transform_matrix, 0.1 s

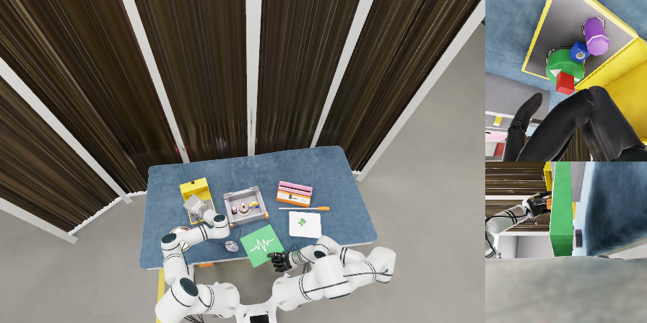R 185 -78 36, 53 85 0, 0 0 -100, 8, tips -15 100 102, -34 110 131, -30 86 77, -42 85 60, -61 80 54. L 465 221 77, 35 -38 -86, 73 68 0, 62, tips 14 85 124, 34 136 144, 31 83 84, 45 84 68, 61 80 58. Camera -95 34 1296, 55 -3 -83, -10 -99 -3
right matrix: 0.848 0.003 0.529 0.185 -0.529 0.002 0.848 -0.078 0.002 -1.000 0.004 0.036; gripper: 0.008; thumb: -0.015 0.100 0.102; index: -0.034 0.110 0.131; middle: -0.030 0.086 0.077; ring: -0.042 0.085 0.060; little: -0.061 0.080 0.054
left matrix: -0.583 0.735 0.347 0.465 0.629 0.678 -0.380 0.221 -0.514 -0.003 -0.857 0.077; gripper: 0.062; thumb: 0.014 0.085 0.124; index: 0.034 0.136 0.144; middle: 0.031 0.083 0.084; ring: 0.045 0.084 0.068; little: 0.061 0.080 0.058

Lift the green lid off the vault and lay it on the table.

right matrix: 0.852 0.004 0.523 0.181 -0.523 0.003 0.852 -0.078 0.001 -1.000 0.005 0.024; gripper: 0.000; index: -0.034 0.109 0.130
left matrix: -0.582 0.736 0.346 0.465 0.631 0.677 -0.379 0.221 -0.513 -0.002 -0.858 0.077; gripper: 0.068; thumb: 0.013 0.085 0.124
